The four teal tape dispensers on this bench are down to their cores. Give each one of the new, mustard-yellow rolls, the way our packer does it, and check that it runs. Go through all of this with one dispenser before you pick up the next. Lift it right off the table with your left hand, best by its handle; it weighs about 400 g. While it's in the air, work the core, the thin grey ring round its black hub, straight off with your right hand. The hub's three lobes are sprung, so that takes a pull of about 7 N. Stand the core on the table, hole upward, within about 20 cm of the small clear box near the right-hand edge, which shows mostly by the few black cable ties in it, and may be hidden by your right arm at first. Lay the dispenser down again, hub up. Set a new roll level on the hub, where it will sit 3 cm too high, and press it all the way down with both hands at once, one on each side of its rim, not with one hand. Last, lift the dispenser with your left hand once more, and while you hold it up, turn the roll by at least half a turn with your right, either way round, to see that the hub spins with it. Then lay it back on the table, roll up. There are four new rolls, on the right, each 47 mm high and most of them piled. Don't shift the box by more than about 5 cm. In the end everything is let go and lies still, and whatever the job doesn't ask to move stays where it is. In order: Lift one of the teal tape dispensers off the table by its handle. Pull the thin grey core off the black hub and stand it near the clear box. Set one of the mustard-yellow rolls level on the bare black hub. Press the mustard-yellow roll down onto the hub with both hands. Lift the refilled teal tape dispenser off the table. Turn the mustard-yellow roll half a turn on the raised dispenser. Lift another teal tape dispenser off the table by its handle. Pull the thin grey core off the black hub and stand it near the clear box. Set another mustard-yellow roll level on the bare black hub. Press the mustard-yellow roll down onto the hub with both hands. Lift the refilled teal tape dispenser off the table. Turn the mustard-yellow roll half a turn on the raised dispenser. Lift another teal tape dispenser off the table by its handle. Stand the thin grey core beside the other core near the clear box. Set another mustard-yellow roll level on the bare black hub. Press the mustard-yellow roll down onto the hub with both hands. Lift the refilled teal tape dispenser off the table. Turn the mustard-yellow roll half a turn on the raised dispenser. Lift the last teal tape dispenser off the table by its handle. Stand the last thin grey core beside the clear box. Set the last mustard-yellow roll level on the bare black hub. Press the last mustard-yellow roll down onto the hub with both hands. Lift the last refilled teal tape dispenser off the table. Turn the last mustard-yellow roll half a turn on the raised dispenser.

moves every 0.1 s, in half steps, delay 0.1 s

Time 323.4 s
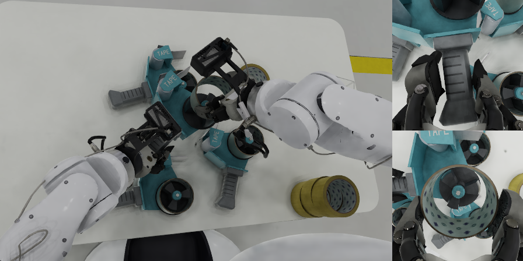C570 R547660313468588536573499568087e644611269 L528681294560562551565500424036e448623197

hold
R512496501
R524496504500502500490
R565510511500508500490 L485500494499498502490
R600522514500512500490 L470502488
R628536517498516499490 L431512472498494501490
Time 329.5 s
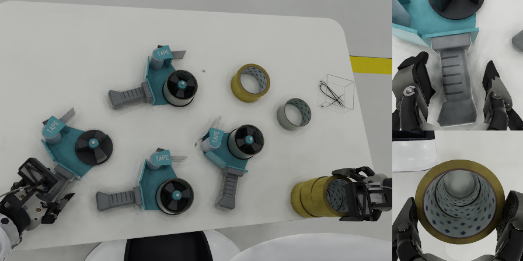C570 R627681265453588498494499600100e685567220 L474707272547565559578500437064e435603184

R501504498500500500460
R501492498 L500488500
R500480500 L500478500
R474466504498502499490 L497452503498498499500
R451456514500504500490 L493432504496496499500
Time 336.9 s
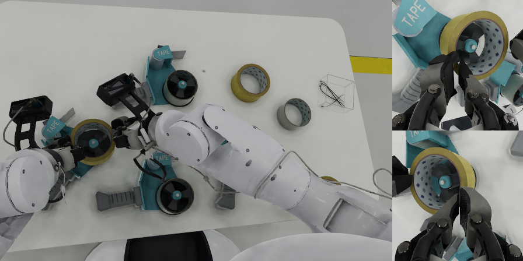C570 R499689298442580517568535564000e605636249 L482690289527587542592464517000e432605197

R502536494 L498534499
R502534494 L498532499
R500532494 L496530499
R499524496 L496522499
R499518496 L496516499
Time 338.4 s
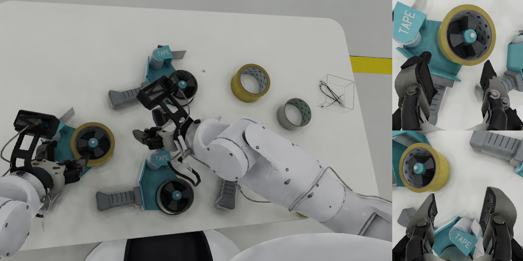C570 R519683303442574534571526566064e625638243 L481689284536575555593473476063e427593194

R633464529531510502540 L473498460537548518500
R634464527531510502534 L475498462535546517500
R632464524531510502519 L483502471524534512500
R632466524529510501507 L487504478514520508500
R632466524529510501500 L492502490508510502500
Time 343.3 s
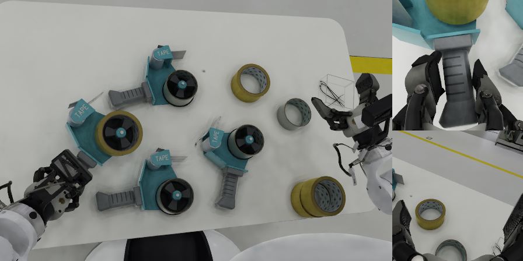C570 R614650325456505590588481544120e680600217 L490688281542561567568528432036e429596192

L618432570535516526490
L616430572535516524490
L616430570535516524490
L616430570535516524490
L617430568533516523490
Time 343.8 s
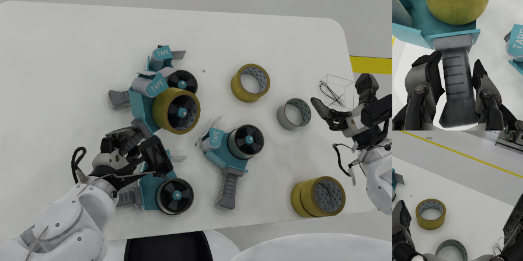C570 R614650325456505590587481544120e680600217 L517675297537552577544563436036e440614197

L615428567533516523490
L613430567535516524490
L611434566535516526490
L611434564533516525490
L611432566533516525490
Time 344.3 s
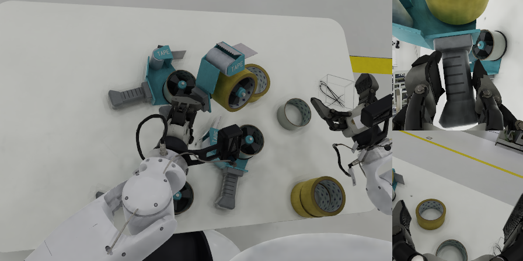C570 R614650325456505590587481544120e680600217 L545662312537540584515587453036e457630213

L609434564535516526490
L609434564535516526490
L606436561530514527490
L600436559531514525490
L574448542523510516490
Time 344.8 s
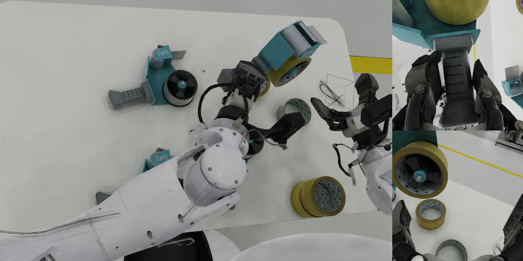C570 R614650325456505590587481544120e680600217 L571649328540526588485596478036e474634232

L547464527514508510490
L521478514508504502490
L509484506
L503488503
L503486503
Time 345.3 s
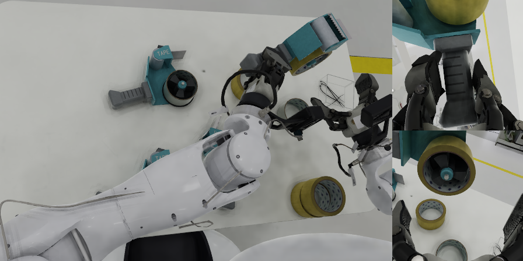C570 R614650325456505590587481544120e680600217 L576646331541524588480596483036e479633239

L503486503
L503486503
L504488501
L502492501
L502492501
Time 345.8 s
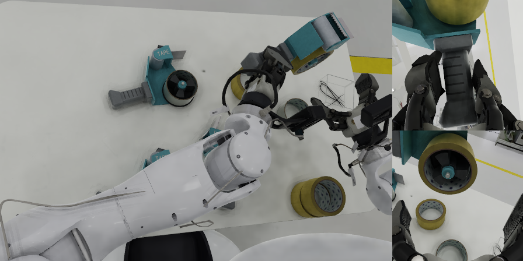C570 R614650325456505590587481544120e680600217 L577645331542523588481597484036e479633239

L499496502
hold
hold
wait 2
R492500506
R484502512
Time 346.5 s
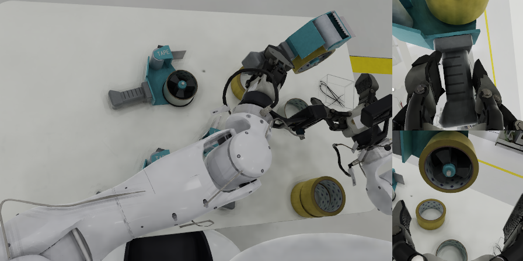C570 R613650325456505589587480545120e679602217 L577645331542523588481597484036e480633239

R470502527
R459504539499500504500
R458498549
R463498554
R474498545
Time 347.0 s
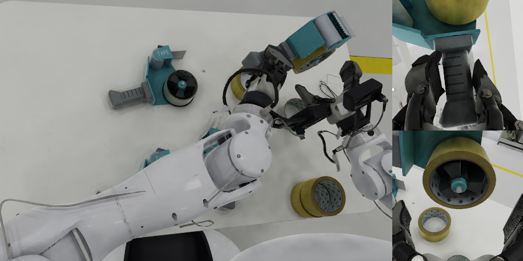C570 R604651334455506589587482545120e674611220 L577645331542523588481597484036e479633239

R483498533
R493500517500500500460
R498500508500500500460
R499502502500500500460
R502504501500500500460
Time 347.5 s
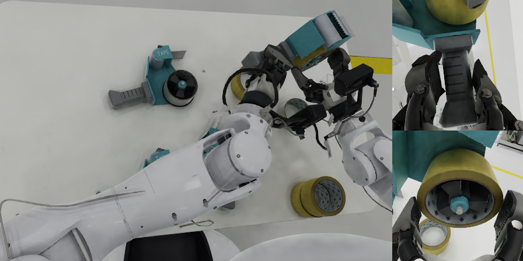C570 R601650339456505589588482545096e671615222 L577645331542522588481597484036e479633239

R502504501500500500460
R502504501500500500460
R502502501488500522490
R502502501476502545490
R502502499466504567490
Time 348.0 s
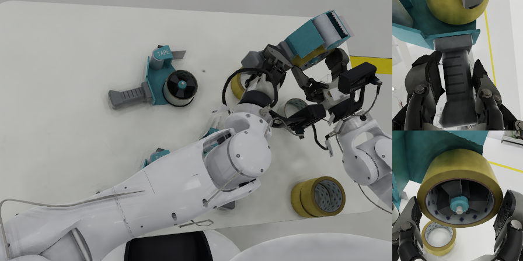C570 R601651339455505589589501545095e670617221 L576645331542523588481597484036e479633239

R502502499457506584490
R502500499456506588490
R500500500456506588490
R500500500456506590490
R502500501456506588490
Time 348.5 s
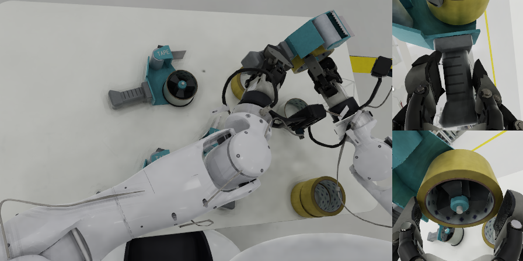C570 R601651339455505589555580523095e666621217 L576645331542523588481597484036e479633239

R502500501456506588490
R500500500456506588490
R500500500456506588490
R502498499456506588490
R502498499456506590490
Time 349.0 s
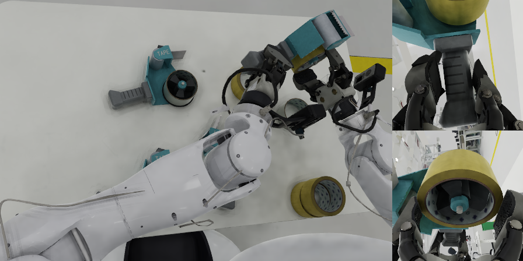C570 R602651339454505589476595482095e659627212 L576645331542523588481597484036e479633239

R500500500456506590490
R500498500456506588490
R502498501456506588490
R502498501456506590490
R502498501456506590490
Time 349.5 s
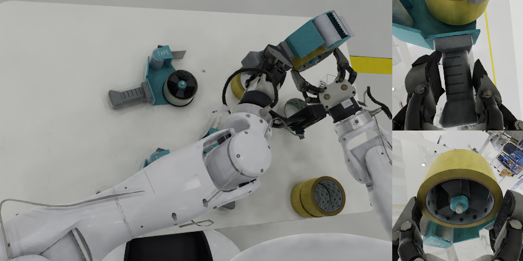C570 R601651339454505589417532455095e650634207 L577645331542522588481597484036e479633239

R502498501465506569490
R502498501475504549490
R502500501487502527521
R502500501495502511521
R502500501497502505517
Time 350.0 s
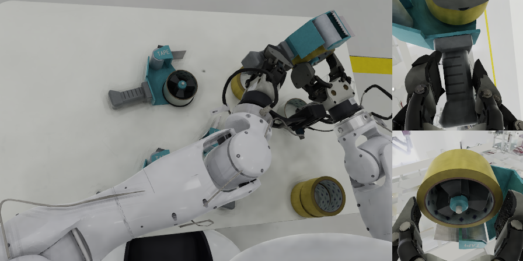C570 R601651339454504589412488455111e642637205 L577644331542522588481597484036e479633239

hold
hold
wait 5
R507500489
R512498478
R531500467501500498500 L487506493497498497490
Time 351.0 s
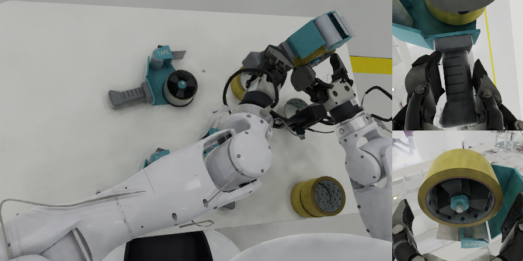C570 R603651337455505589411486456114e643636203 L577645331542522588481597484036e478633238

R549502461503498497500 L475512485493496494490
R543508472508494479494 L442528468484492483490
R527510484512492462494 L417538453476488473490
R492508490521486437500 L399550444470484471490
R467508491528482418500 L396550440469484469490
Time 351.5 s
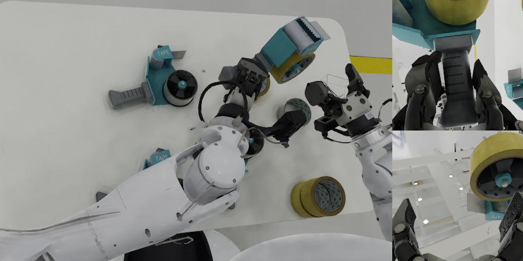C570 R610652331452509587414516451109e650631199 L561652322539530587500595468036e468633227

R451502489531478413500 L394550439469484469490
R449502491532478411500 L394552439469486469490
R449504491530478411500 L396550438471486470490
R447502490530478411500 L395550437471486470490
R449502491531476413500 L395550437471486470490
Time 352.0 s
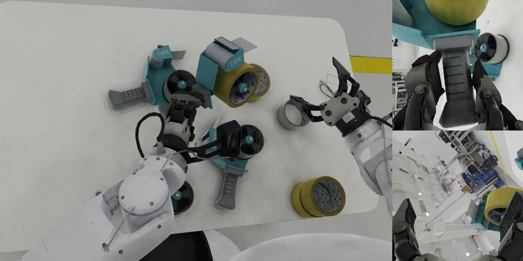C570 R599654329452528583469584455109e660626205 L534665307538542582533577445036e449624207

R447500490530476417500 L394550439470486471490
R449504489522470423500 L395550437470486471490
R445502490517460428500 L394550439471486470490
R452502494513450429500 L394550439471486470490
R452500494507442427500 L390554438468486471490
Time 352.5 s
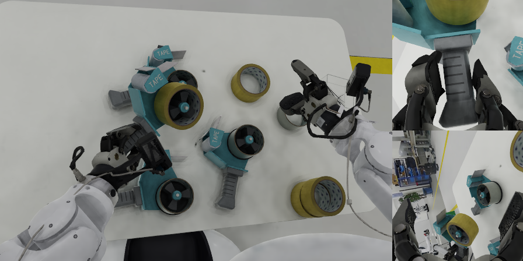C570 R585657326451546574544586475109e666620220 L507677292541552575560546435036e434606195

R459498498505440425500 L390554438468486473490
R457494499505438425500 L390554438470486471490
R458494501508438423500 L394554439470486471490
R457494505508438423500 L394556441470486473490
R455494505506442429500 L418560458480490480490
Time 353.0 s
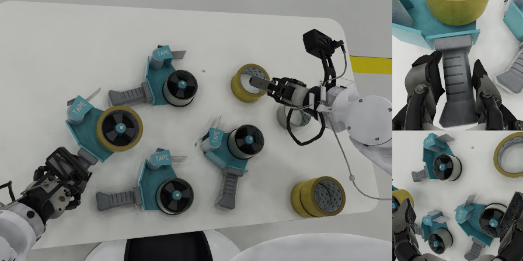C570 R575660322461579548592534519109e666610247 L481691276548559564577507436036e427593193

R457490507507446436500 L439564472487492488490
R467492506506462454500 L474560487494496492490
R477492508505476472500 L490554499
R491498504502490486500 L501534502
R499498504 L501520502
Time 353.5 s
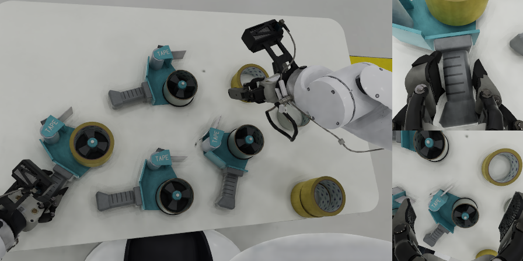C570 R568658322478588541588500548109e656601267 L473705272549561563578500438036e430599192

R503502503 L500508500501498498530
R504504501 L499504498499498498530
R504502501 L500504494498500499524
R504502501e500510494 L498506493498500499506
Re500510494 L498504493
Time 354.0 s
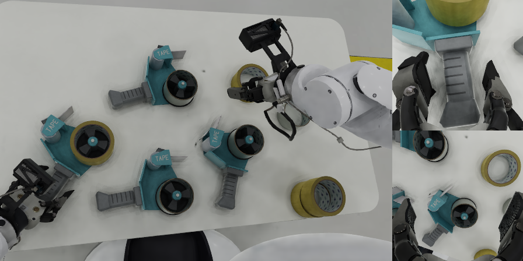C570 R568658323479588542588499547109e655600268 L473705274549560563579501438063e431601191

L498504493
L500504494
L500504494
L499502496
hold
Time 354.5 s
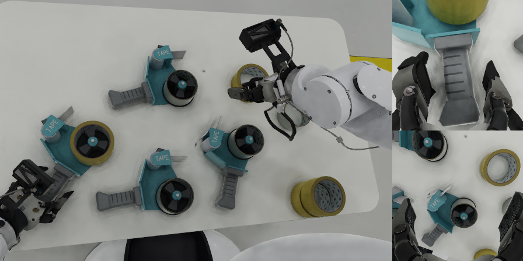C570 R568659323478588541588499547109e655601268 L473706273549560563579500438064e431601191

hold
hold
L500486500
L500472500
L512446501500508500506
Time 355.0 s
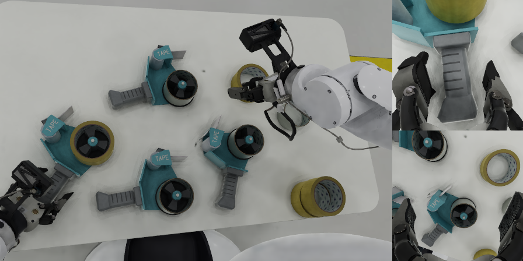C570 R568659323479588541588499547109e655601268 L473704272549560563579499439064e430598192

L523430498500514500506
L558440492501534502500
L591460483499552502500
L612470484502562501500
L618474485502566501500
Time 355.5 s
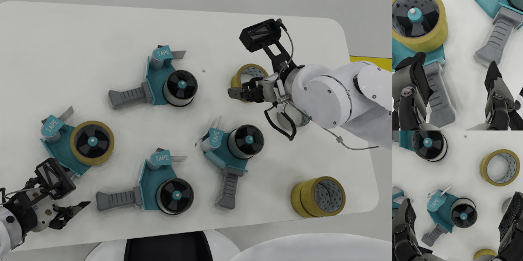C570 R568659323479588541588499547109e655601268 L490692267568562540552499414069e426592197

L618476492502564499500
L615474495504562499500
L584480502504544499500
L556482507504528499500
L526494505504514501500
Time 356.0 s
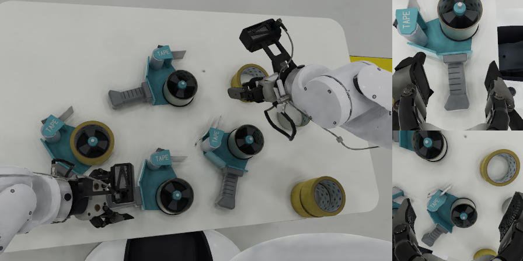C570 R568659323479588541588499547109e655601268 L514688263578562505507498400069e430603203

L511496507
L503498503e496494507
L501498502e496494507
hold
hold
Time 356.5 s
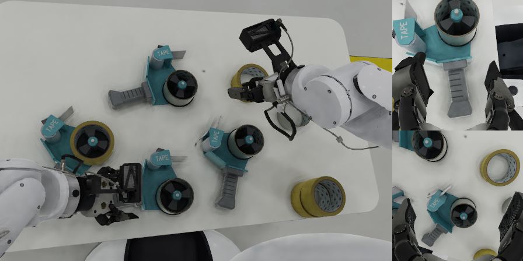C570 R568659323479588541588499547109e655601268 L515688264578562504505500400069e431605205

hold
hold
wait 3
L494514500
L486530498
L478562496
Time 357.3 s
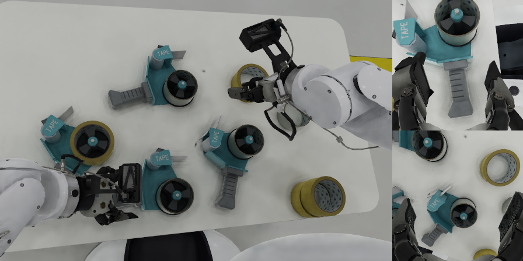C570 R568659323479588541588499547109e655601268 L514690264579562504505500400069e432606206

L476582496
L484576498e520530520
L494562500e517524523
Re498514493 L498536499
Re498514493 L500518500
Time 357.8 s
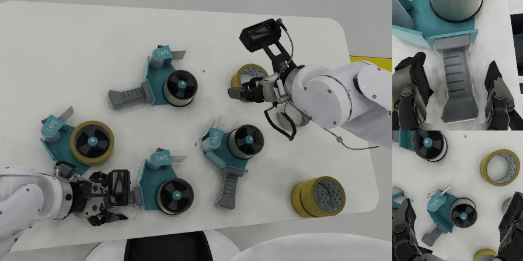C570 R568658323479588542588499547109e655602268 L511706263579562504505500400069e435612208

L499508502500498500460
L500504500500498500460
L499502498498498499460
L499504498498500501463
L497506497499500502465
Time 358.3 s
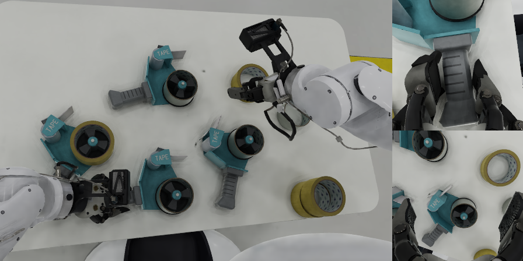C570 R568659322479589541588499547109e655603267 L511706264579561505506500400036e436612209

L497504497499500502465
L497504497499500502465
L499504498
L499504498
L499504498
L499504498
R479506503 L499494498
R460512504 L499484498
R448516501 L498458499
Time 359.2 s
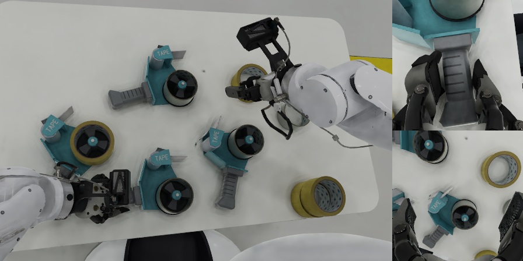C570 R565660323479588542588499547109e652604268 L511706263578563505506500400036e435611209

R448516501 L503434505
R469508500 L520420534503492495490e475462508
R490502499e490514497 L531418556502488494490e482472514
Re498514493 L545418582503482497490
L553418605505476497490
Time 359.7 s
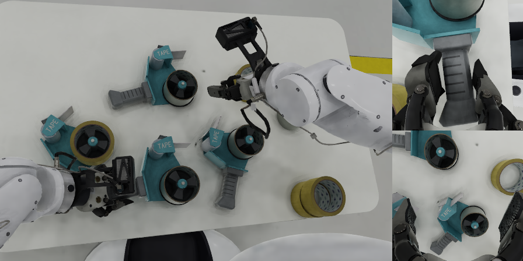C570 R558661323479588541588499547109e646607271 L513691271576564511516498401036e432607210

L564428618506474493490
L565444623506474493490
L564464620503476495490
L561478622503476495490
L548482593503482495490
